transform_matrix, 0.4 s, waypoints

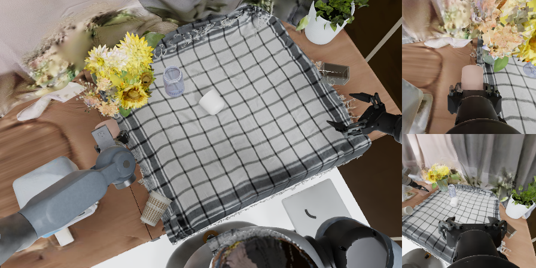R 298 -442 270, 73 32 -61, 41 -91 0, 103. L 547 178 59, 56 5 -83, 9 -100 0, 65. Camera 113 48 1184, 28 -12 -95, -40 -92 0
right matrix: 0.557 0.405 0.725 0.298 0.246 -0.914 0.322 -0.442 0.794 -0.001 -0.609 0.270; gripper: 0.103
left matrix: 0.825 0.093 0.558 0.547 0.079 -0.996 0.048 0.178 0.560 0.005 -0.828 0.059; gripper: 0.065

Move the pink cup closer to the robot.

left matrix: 0.803 -0.307 0.512 0.494 -0.243 -0.951 -0.189 0.101 0.545 0.028 -0.838 0.058; gripper: 0.024
